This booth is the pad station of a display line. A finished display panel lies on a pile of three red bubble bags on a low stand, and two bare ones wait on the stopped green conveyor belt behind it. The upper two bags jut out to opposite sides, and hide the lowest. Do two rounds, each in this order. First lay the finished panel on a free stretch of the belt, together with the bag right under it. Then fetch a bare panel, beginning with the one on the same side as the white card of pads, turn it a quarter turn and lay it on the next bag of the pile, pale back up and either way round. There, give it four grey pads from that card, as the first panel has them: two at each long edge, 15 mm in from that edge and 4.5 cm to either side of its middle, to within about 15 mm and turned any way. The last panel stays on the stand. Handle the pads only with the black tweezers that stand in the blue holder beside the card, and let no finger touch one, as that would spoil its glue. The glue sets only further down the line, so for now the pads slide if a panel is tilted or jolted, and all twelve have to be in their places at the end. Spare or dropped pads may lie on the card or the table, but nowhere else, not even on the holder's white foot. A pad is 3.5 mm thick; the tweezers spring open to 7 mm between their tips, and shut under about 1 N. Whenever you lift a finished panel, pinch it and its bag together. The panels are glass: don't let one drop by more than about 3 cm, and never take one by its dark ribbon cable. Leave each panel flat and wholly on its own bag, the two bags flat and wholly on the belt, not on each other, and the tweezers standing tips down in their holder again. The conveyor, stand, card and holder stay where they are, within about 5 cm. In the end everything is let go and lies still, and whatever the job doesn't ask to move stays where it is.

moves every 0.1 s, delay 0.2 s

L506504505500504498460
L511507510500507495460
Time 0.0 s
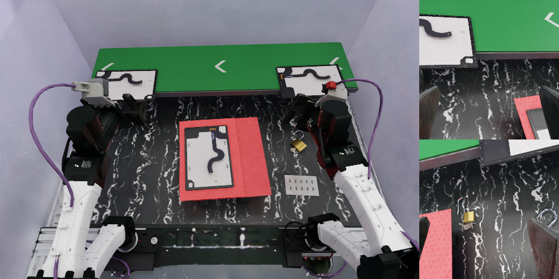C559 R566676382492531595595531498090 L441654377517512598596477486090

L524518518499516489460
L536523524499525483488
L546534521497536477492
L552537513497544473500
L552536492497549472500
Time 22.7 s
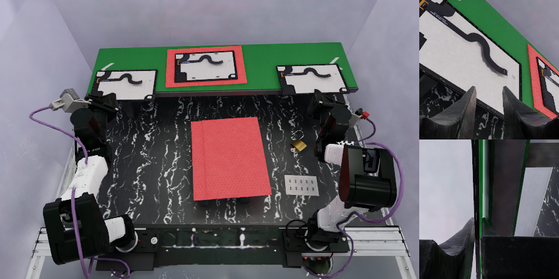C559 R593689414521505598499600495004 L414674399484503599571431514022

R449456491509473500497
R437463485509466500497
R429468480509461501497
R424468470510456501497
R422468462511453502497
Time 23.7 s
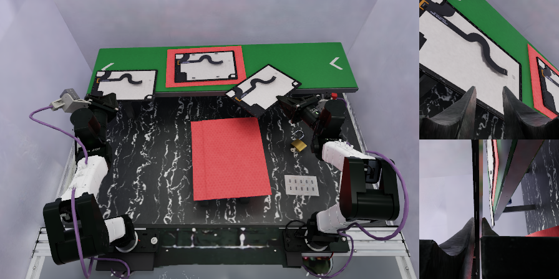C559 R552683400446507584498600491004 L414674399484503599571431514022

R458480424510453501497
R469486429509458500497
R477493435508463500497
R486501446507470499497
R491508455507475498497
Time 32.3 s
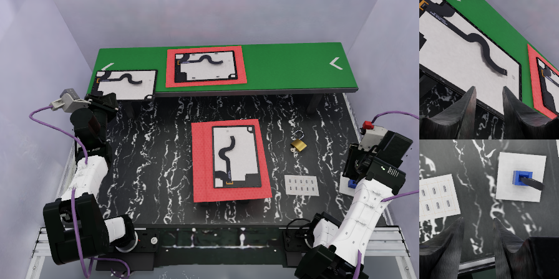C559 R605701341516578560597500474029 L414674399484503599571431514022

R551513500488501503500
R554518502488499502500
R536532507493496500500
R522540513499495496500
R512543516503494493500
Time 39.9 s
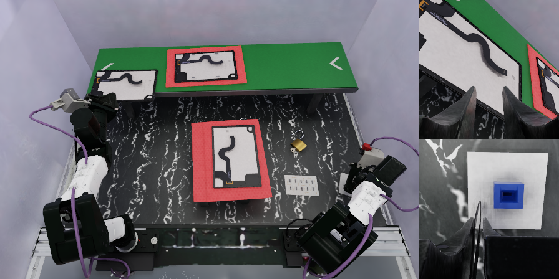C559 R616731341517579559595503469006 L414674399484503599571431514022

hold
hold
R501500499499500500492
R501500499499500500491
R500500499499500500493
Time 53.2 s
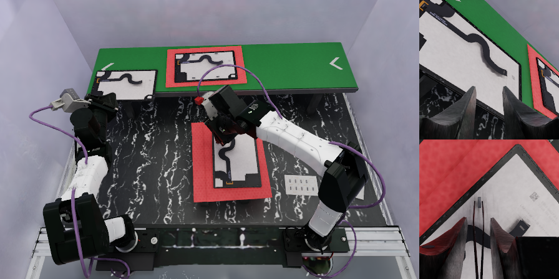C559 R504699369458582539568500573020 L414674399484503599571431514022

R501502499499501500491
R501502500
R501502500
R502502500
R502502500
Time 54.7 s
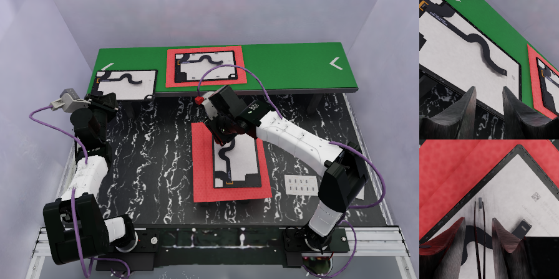C559 R503699369457582539569501573023 L414674399484503599571431514022

R502501499
R502501499
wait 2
R500501499499500500486
R500500499499501500486
R499500499499501501490
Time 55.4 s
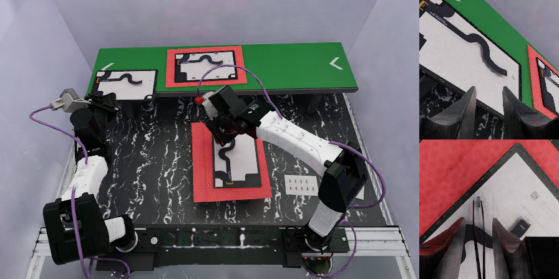C559 R504699369458582539568500573022 L414674399484503599571431514022

hold
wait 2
R500496499500501501500
R501491499501500502500
R502481498503500504500
R504470496505500507500
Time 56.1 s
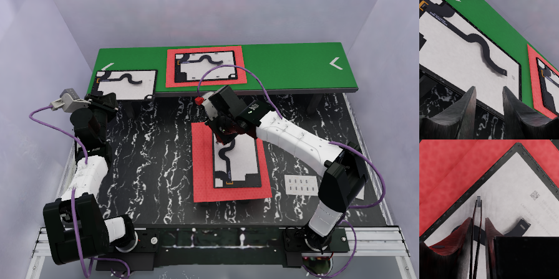C559 R504699369458582539568500573010 L414674399484503599571431514022

R508451493509501511500
R512433490513502515500
R535433483514510516500
R557444477512518515500
R576465473507526511500
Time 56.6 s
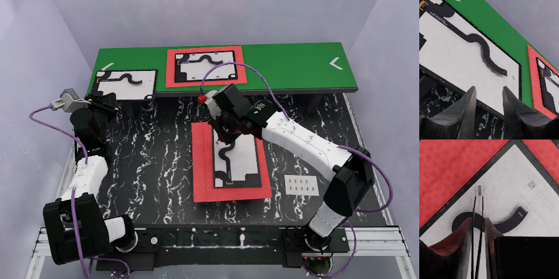C559 R506692367456579541569500573010 L414674399484503599571431514022

R584476475504531509500
R586484478503534507500
R588490476502535506500
R585504477501534505500
R583518479500533505500
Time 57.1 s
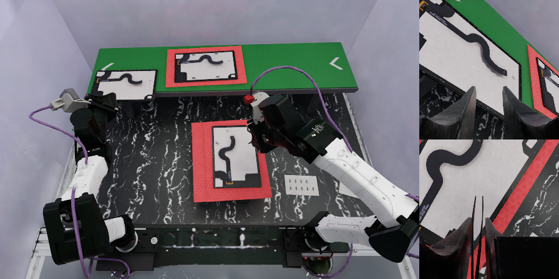C559 R533682355463573558586503551010 L414674399484503599571431514022

R567544487499528503500
R551561495499523501500
R533572504500517501500
R524570514504515501500
R518559520506513502500
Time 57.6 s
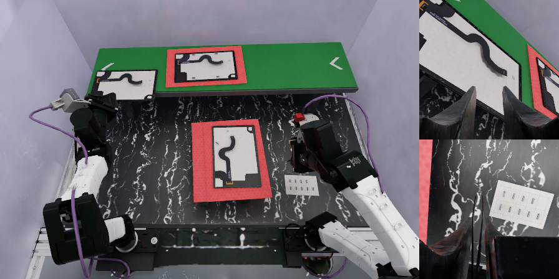C559 R562698345486578562599504517010 L414674399484503599571431514022

R514549522506511502500
R507533521504507501500
R503524519501505499500
R499514517500502499500
R499509515501502499500
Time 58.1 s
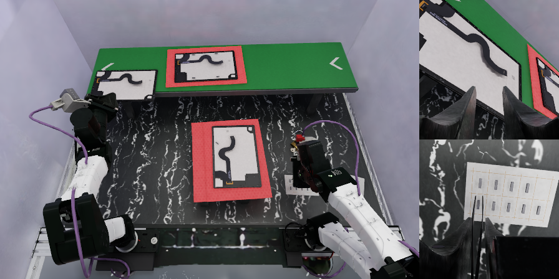C559 R570725344497584553600501503010 L414674399484503599571431514022

R500501514504502501500
R499495514508502502500
R500493513508502502500
R499493512508502502500
R500494512508502502500
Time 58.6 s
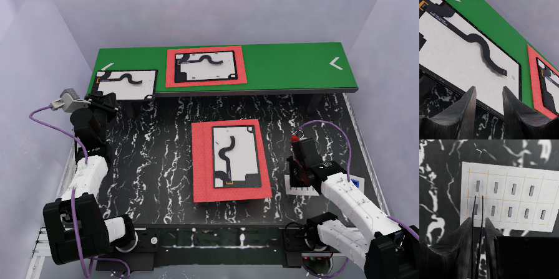C559 R570731344500589546600499503010 L414674399484503599571431514022

R500494512508502502500
R500494510507502501500
R500494508505501501500
R500497505503501500500
R500499502
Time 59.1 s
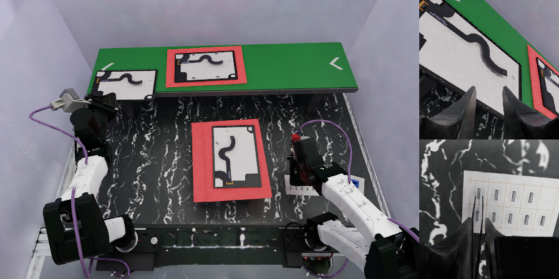C559 R570730346499586550600500502010 L414674399484503599571431514022

hold
hold
hold
hold
hold
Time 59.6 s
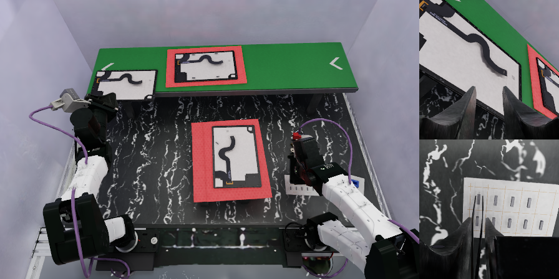C559 R570729348500585553600500501010 L414674399484503599571431514022

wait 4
R500503497498499500500
R499506495496498499500
R498507494495498499500
R498507494495498499500
R498505495497498499500
R498502496
R498502496
R498502496
R498502497
R499502497
R500502497
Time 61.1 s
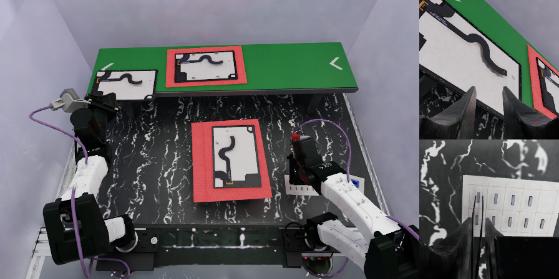C559 R570730347500586550600499502010 L414674399484503599571431514022

R500502498
R500501498
hold
hold
hold
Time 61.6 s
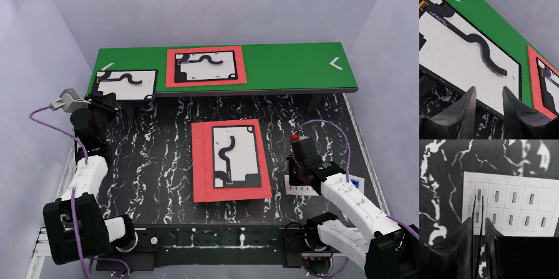C559 R569731346500587549600499503010 L414674399484503599571431514022

hold
R500502501499500500500
R499504502498500500500
R499506502
R499505503498500500500
R499502504
R499502503
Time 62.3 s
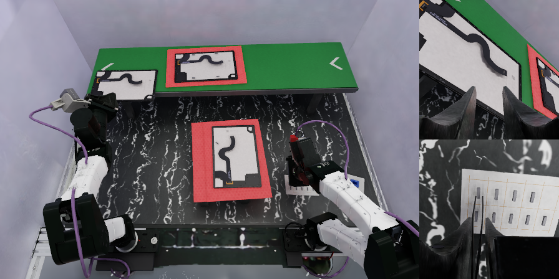C559 R570732345501588547600498503010 L414674399484503599571431514022

R498501503
R498501503
R499501503
R498500503
R499500502
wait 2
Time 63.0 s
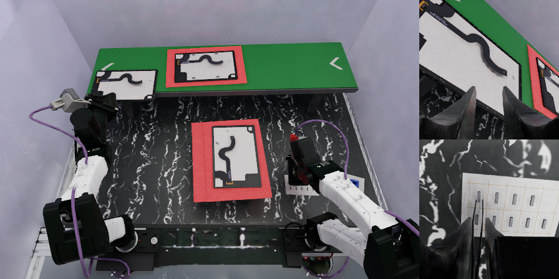C559 R569732347501588548600498502010 L414674399484503599571431514022

hold
R499501499499499500490
R499501499499499500490
R499501499499499500493
R500501499499500500493
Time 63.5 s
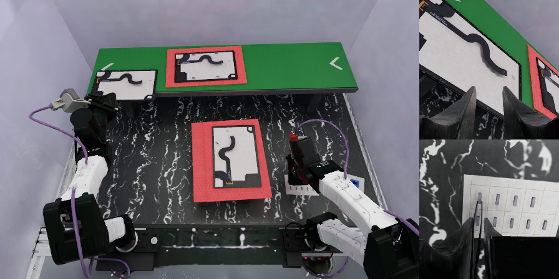C559 R569732347500587548600498503008 L414674399484503599571431514022

R500501499499500500493
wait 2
R499496500501500501493
R499492501504500502493
R497478504510499504493
R496466506515499506493
R491442501517495507493
R487424494516493507493
R484411487512489506493
R482407482510487505493
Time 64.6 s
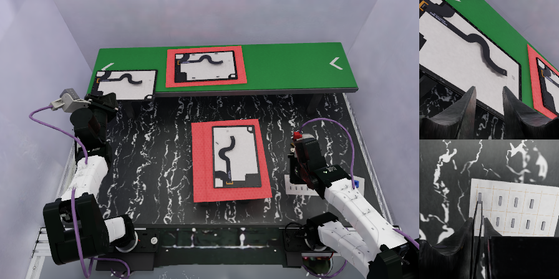C559 R568723348495581558600503504008 L414674399484503599571431514022

R483412476507487504493
R482417472505486502493
R466432476504479501493
R451445481504475500493
R435474491502470496493
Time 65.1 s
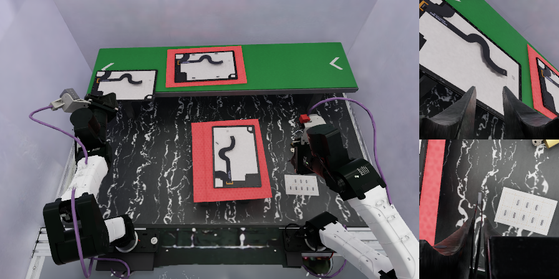C559 R558687344477569569597509523008 L414674399484503599571431514022

R427493500502469495493
R422499507504469496493
R417493512508467499493
R415487513509466503493
R416482512510466505493
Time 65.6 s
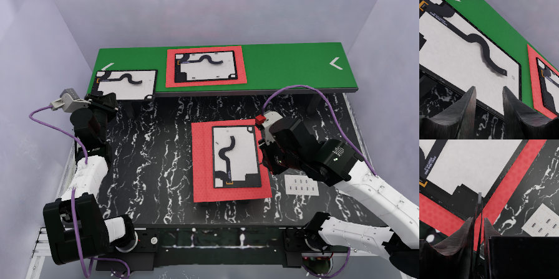C559 R533685341459576551581504559008 L414674399484503599571431514022

R435491512507475504493
R452502510504482501493
R470510508501489499493
R478512507500493498493
R482507507500495499493
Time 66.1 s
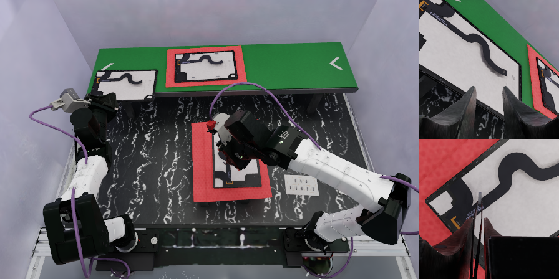C559 R510692344450579535559501581008 L414674399484503599571431514022

R483503506501496500493
R486494505502497502493
R488489504503497504493
R489489503503497504493
R490489503504497504493
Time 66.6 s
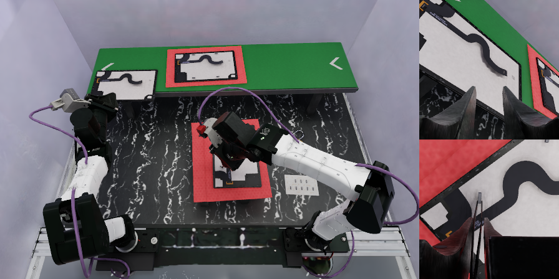C559 R508699346455584530557501582008 L414674399484503599571431514022

R490489503504498504493
R490489503503498504493
R490489503503498504493
R492489502503498504493
R497491501502499503493
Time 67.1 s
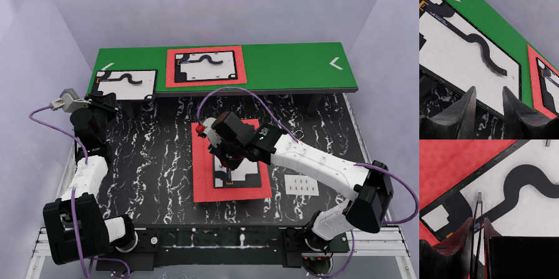C559 R506699346455584531556500583008 L414674399484503599571431514022

R500494500
R502496499
R502496499
R502496499
R502496499
R502496499
R502497499
R502499499
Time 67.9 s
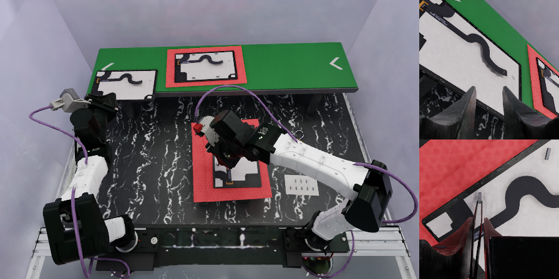C559 R505697347452582531555500584008 L414674399484503599571431514022

hold
R501502500
R501502500
R501502500
R501502500
R501502500
R501502500
R501502500
R501502500
R500505500499500498493
R500508500499500497493
R499510500498500497493
R499513500498500496493
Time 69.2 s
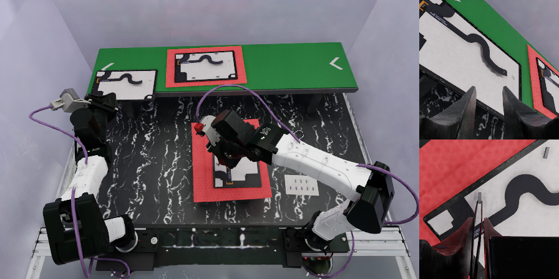C559 R505696347451581532555500584008 L414674399484503599571431514022

R499513500498500496493
R499512500498500496493
R499510500498500497493
R499508500
R498507500
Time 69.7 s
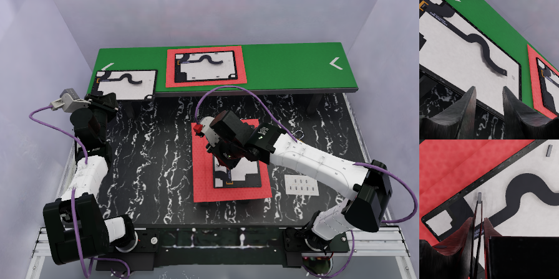C559 R505698346453583531555500584008 L414674399484503599571431514022

R499506500
R499506500
R499506500
R499504500
R499502500
R499502500
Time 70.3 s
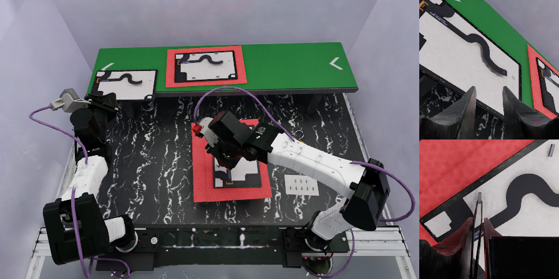C559 R505699347454584530555500584008 L414674399484503599571431514022

R499502500
R499502499
R499502499
R500502500
R500502500
R500502500
R500502500
R500502500
R500502500500499500514
R500502500
hold
R501502499501499499490
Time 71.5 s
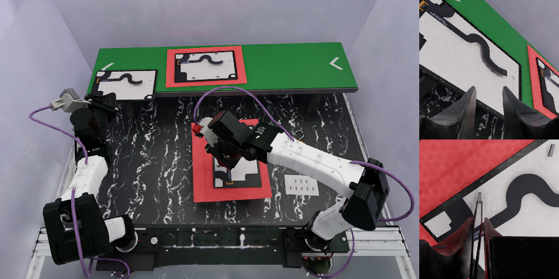C559 R505699347454584530555500584014 L414674399484503599571431514022

R502503499500499499489
R503503498500499498492
R503503498
R503503499
R503503499
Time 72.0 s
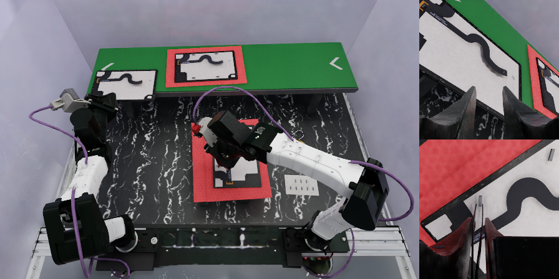C559 R504699347454583530554500584010 L414674399484503599571431514022

R503503499
R502503498
R502502498
R502502498
R502502498
R502502498
R503498498500500500500
R503494498501500502500
R505484496503500504500
R508474495504500507500
R514456493507502512500
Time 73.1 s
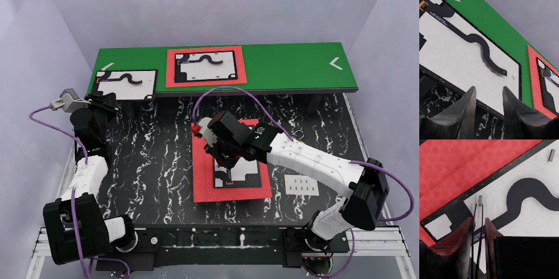C559 R504699347453583530554500584010 L414674399484503599571431514022

R519438492511503517500
R538439496512513518500
R557450499510523516500
R576469503506534512500
R585481507502541509500
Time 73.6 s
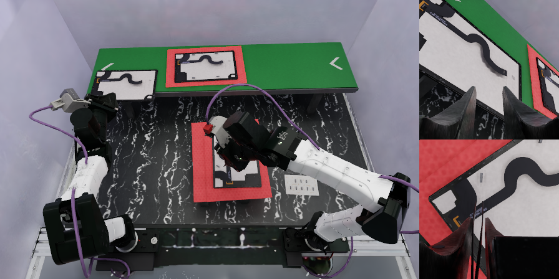C559 R512689342447577536555499583010 L414674399484503599571431514022

R588485508501543508500
R589487507502544508500
R585502508502542507500
R580518509501540505500
R564541512501533504500
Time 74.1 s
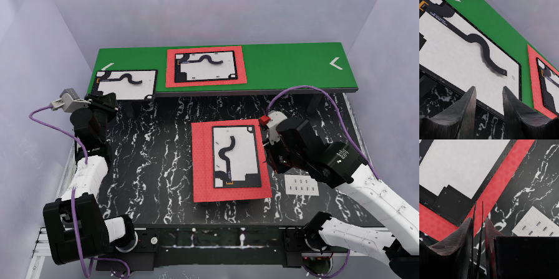C559 R543685343463573558585502552010 L414674399484503599571431514022

R549553516501527503500
R535558521504521503500
R528554529508519504500
R521543532509515503500
R517534532508512502500
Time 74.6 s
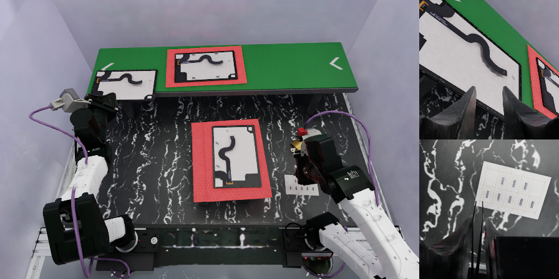C559 R568711341491580559599502513010 L414674399484503599571431514022

R508520529505507501500
R503514525501504500500
R500505521501502500500
R499498520503502500500
R500492519506502501500
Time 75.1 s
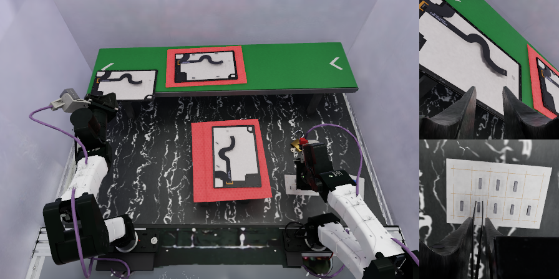C559 R574730343500586550600500501010 L414674399484503599571431514022

R500491515506502501500
R501489514507502501500
R500489514507502502500
R500489514507502502500
R500490513506502501500
R500490513506501501500
R500491510505501501500
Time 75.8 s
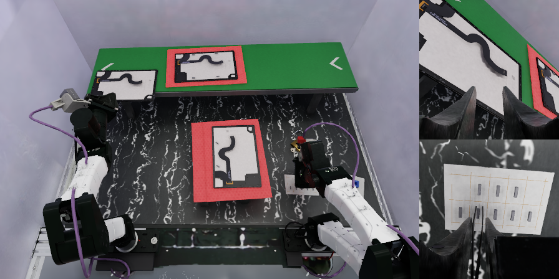C559 R574732345500587549600499501010 L414674399484503599571431514022

R500492509504501501500
R500492507504501501500
R499493506503500501500
R499494505
R499494503
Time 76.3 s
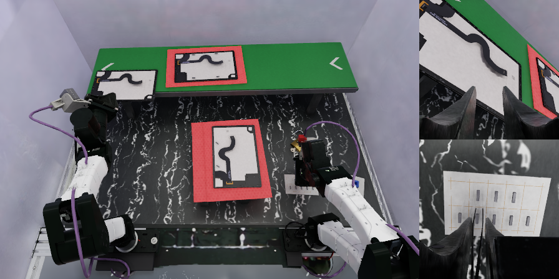C559 R575731346500586551600500500010 L414674399484503599571431514022

R499496502
hold
hold
hold
hold
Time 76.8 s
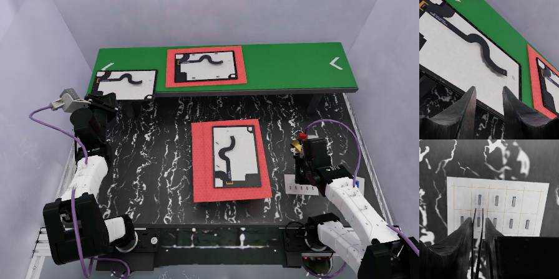C559 R574729348500584553600500500010 L414674399484503599571431514022

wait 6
R500501502
R500501505501501500500
R500501508502501500500
R500501507
R500501506
R501501505
R501501504
R501501503
R501502502
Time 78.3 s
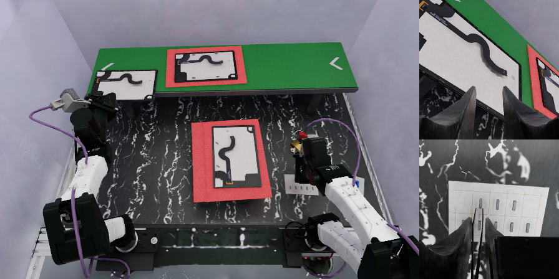C559 R574729349499584555600501500010 L414674399484503599571431514022

R501501501
hold
R501502499
R501502499
R501502499
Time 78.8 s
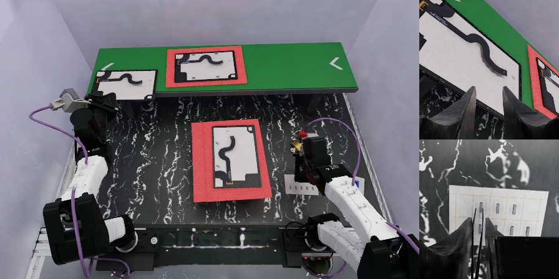C559 R574729350499583555600501500010 L414674399484503599571431514022

R501502499
R501502499
R501501499
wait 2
R501504499498500500500
R501507500
R500508500497500499500
R499508500497500500500
R499506500
R499504499
R498502499
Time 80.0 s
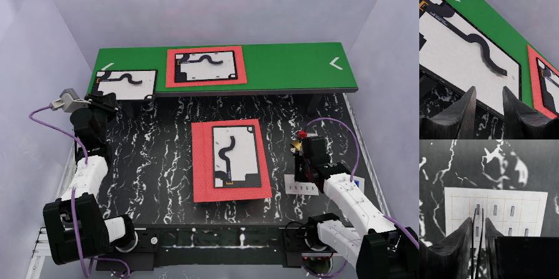C559 R575731350501585553600500499010 L414674399484503599571431514022

R498501499
R499501499
R499501499
R498501499
R499501499
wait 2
R499501498
R499501499
R499501499
R499501499500500500490
R499501499500499500490
R500501499499500500493
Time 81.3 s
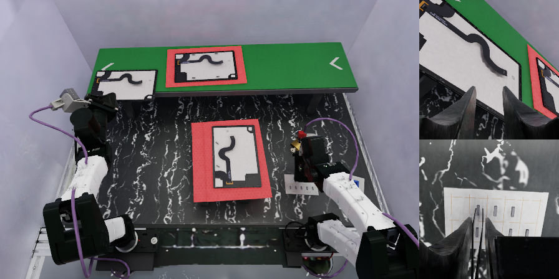C559 R575732350501585553600500499009 L414674399484503599571431514022

R500501499499500500493
R500501499499500500493
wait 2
R500497500502500500493
R499492501504500501493
R498477505511499502493
R496463508516499503493
R487442508517494504493
R478427506514490504493
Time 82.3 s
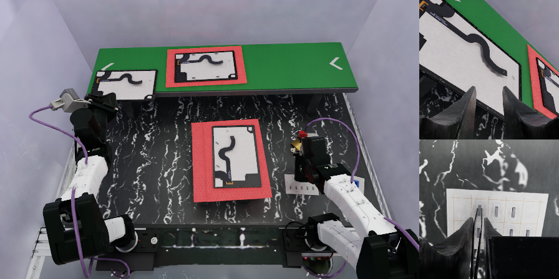C559 R574729351500582557600501499008 L414674399484503599571431514022

R469414505511485503493
R465408504509483503493
R465412500507483502493
R466418497505482500493
R454435506504478498493
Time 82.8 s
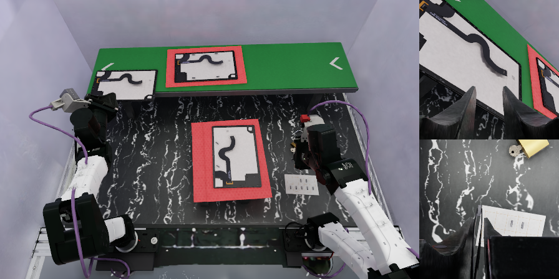C559 R565701356487568572599505512008 L414674399484503599571431514022

R443452514504473497493
R435480524502471495493
R433498531502471494493
R448510530500478495493
R461511527500484496493
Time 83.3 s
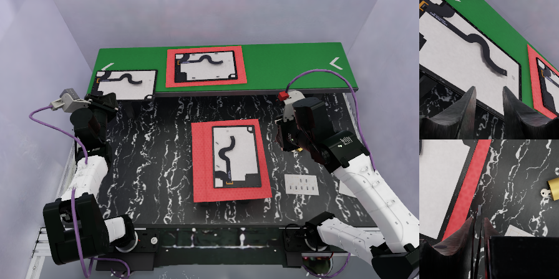C559 R548682360470566569593504537008 L414674399484503599571431514022

R475508521501490498493
R481507518500493498493
R484506515500495498493
R486505513500496499493
R488497510502496500493
